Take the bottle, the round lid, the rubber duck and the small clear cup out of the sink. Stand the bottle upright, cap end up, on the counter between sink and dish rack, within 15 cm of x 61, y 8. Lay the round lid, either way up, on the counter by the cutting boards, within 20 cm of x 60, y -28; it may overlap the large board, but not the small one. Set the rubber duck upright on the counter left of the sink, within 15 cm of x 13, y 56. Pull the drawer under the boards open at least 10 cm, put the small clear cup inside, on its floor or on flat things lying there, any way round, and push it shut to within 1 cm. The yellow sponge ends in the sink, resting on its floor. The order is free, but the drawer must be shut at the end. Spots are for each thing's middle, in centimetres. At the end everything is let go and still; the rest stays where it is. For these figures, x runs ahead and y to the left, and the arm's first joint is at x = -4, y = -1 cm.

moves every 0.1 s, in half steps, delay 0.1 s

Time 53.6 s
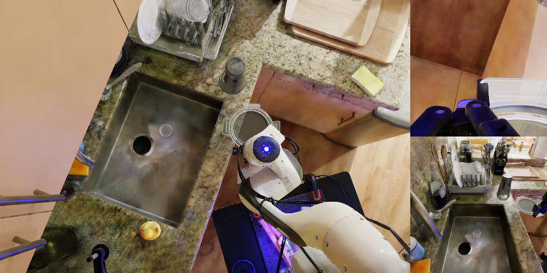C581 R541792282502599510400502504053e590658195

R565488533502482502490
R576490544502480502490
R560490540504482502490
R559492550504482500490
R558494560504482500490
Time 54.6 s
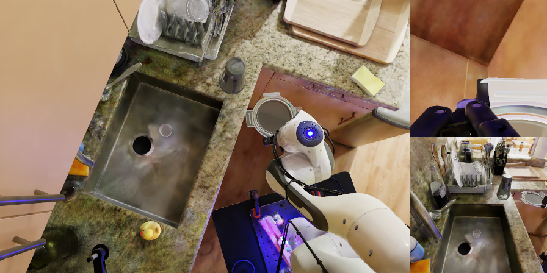C581 R565791293498599511400499490053e594658196

R539502594500484496490
R538506598500484496490
R538508604500482496490
R541506615500482498490
R534506598500484498490
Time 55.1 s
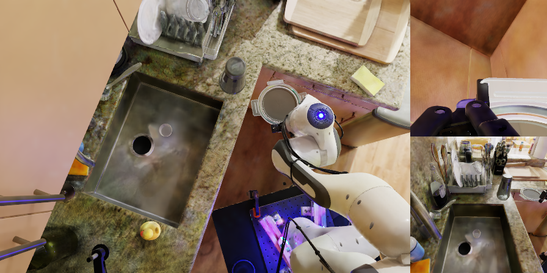C581 R572791306498599511401500483053e593657206

R534508602498486498490
R533508606498484498490
R537508614498482500490
R530506598498486500490
R534508598498486500490
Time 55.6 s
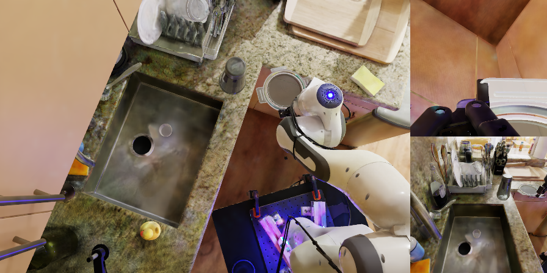C581 R579792320497599512403500477053e590658218

R534508600498484498490
R537508608496482500490
R531506592496484500490
R531508594494484499490
R532508598494484499490
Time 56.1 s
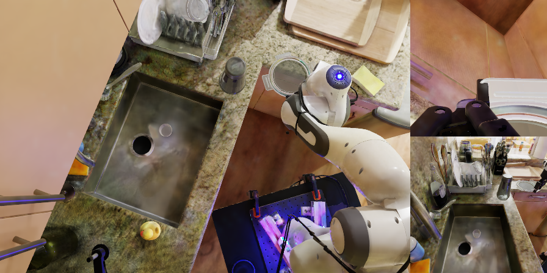C581 R586793334497599513404501471053e588661229

R535508606496482500490
R527506589496484502490
R529516591496484502490
R527522591494484501490
R525524593496482502490
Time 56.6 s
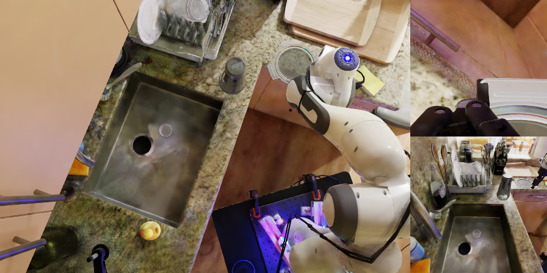C581 R593794347497599512406502466053e586665240

R516522576496486502490
R506532561496488504490
R496540544496490504490
R490542535496490504490
R489530531496490504490
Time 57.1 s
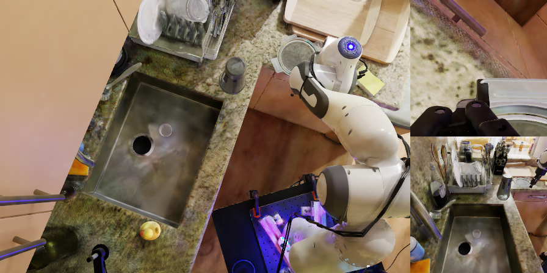C581 R597799355498599511407502462053e586670249

R489526529498492504490
R489522527500492504490
R487522525500492504490
R487524525502492504490
R487524527502494504490
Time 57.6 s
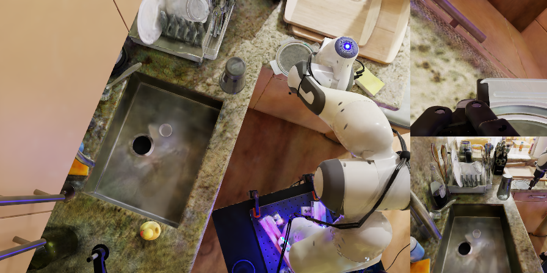C581 R597804355498600509408502461053e585673252

R489524529504494504490
R489522529504494504490
R491516529504492504490
R491510527502492504490
R489506527502492504490
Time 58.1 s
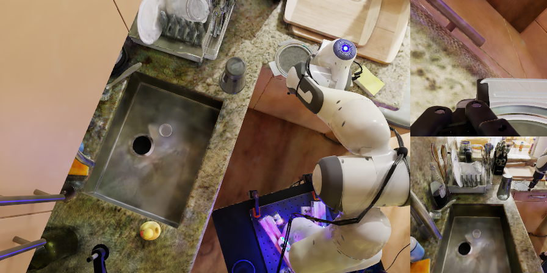C581 R597807355498600509408501461053e585674254

R489504527502494504490
R487504527502494504490
R487504525502494504490
R492506523502494502490
R494506516
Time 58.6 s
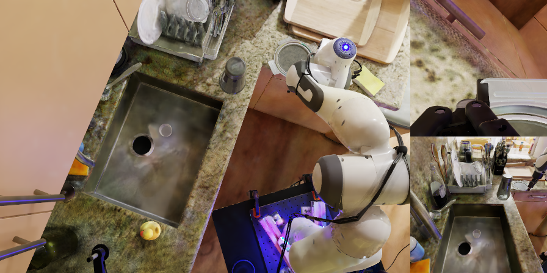C581 R596807357496599510408501460053e585675255

R497504508
hold
hold
R500496496
R501496494
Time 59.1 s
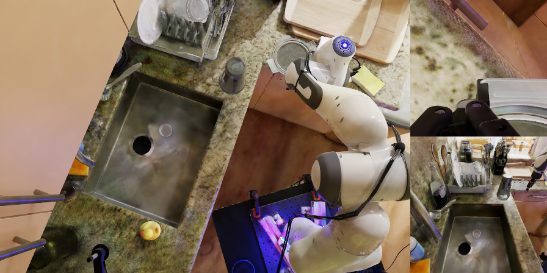C581 R596808359496599510409501458053e585676256

R501496494
R501498494
R501496494
R501496494
R501498494
R501498494
R501498494
R501498494
R501498494
R499498494
R499498494
R498498496
R498498496
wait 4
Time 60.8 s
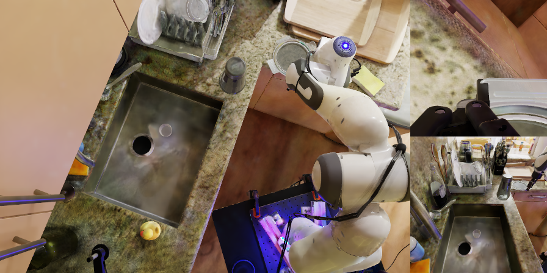C581 R596807358496599510409500458053e585675256

hold
R500500502500500500528
R500500502500500500528
R500500502500500500528
R500500502500500500520
R500502502500500500511
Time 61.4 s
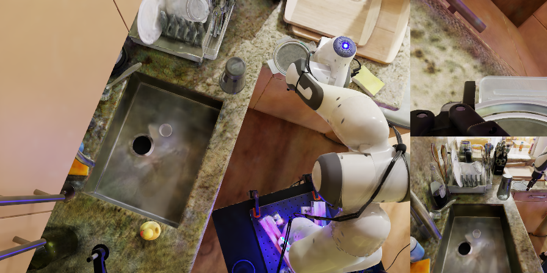C581 R596807358496599510409500458074e585675255

hold
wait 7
R500472498
R502442496
R512424481499502486460
R524414466501504470460
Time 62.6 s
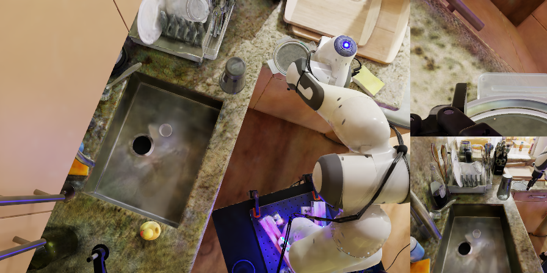C581 R596805358496599510409500458079e585674254

R531434453501506456460
R528462441501508450463
R527488434501508448473
R529502437501508448482
R532508439503508448492
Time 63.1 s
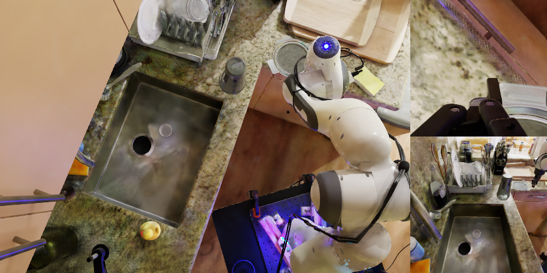C581 R601795352524597510412526460035e582669246

R534508443505508448500
R535510449507506446500
R535512453507504446500
R536520459509502447500
R540530466512500445500
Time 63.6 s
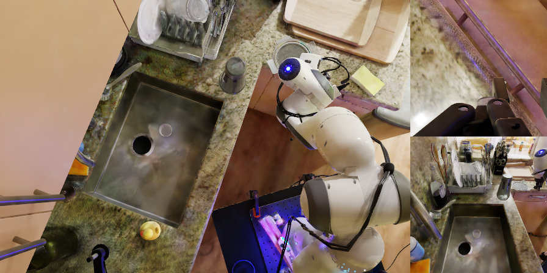C581 R608797342555583510425555463030e575669244

R543540472516498445500
R546548479518496446500
R548560487522492446500
R549566493524488446500
R548572499525484448500
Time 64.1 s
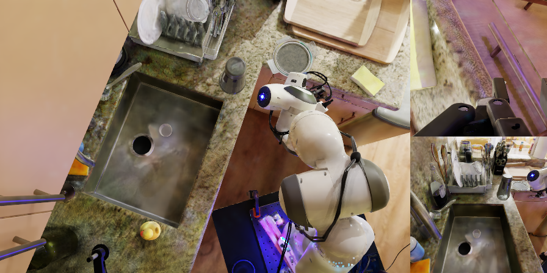C581 R615805335578560518447579468030e564675248

R550576503525482448500
R550578507527480449500
R549578511528480447500
R549574531527480451500
R543568547525480454500
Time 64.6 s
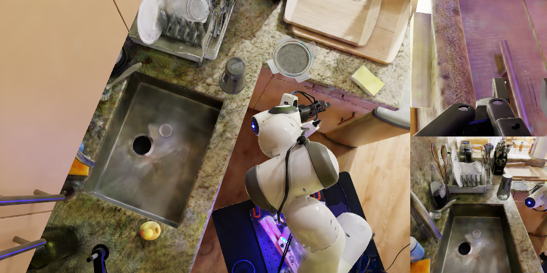C581 R624819332589532531475594476030e548693257

R531552549519482468500
R522536559512486479500
R518522560507490487500
R514510560507492493500
R513504548504494496500
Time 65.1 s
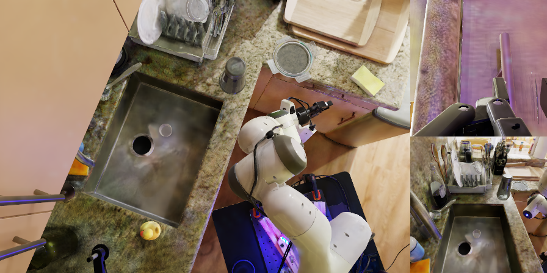C581 R630827337591514539492598482030e539713263

R516504542
R514506536
R513506533
R513508533
R513508531
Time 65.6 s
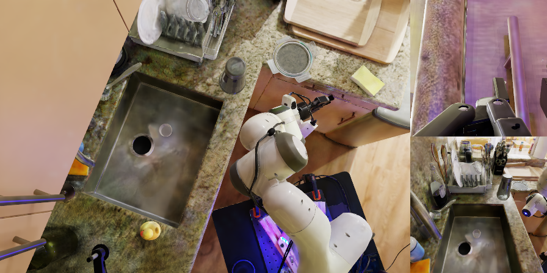C581 R632826343591513540493599484030e540716265

R513510531
R511510529
R508510525
R506508519
R504508517
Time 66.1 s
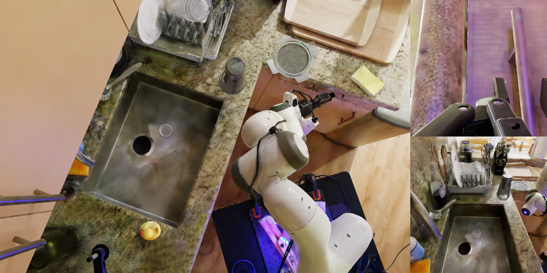C581 R633827346591512540493599485030e542717267

R503508514
R503508510
R503508508
R502506504
R500504502
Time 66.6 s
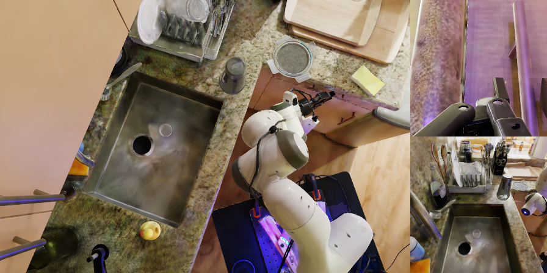C581 R634827347590512541495599484030e542718267

hold
hold
hold
hold
R500498498500500500470
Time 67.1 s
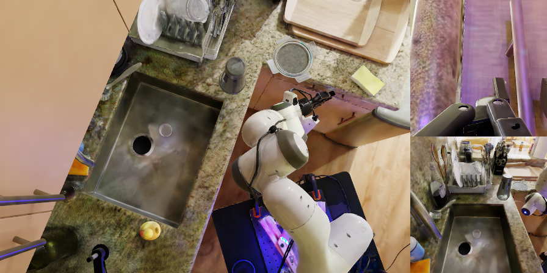C581 R634828348590512542494598484030e542719267

R500498498500500500470
R500498498500500500474
R500498498500502500483
R500496498502502498489
R500496498502502498489
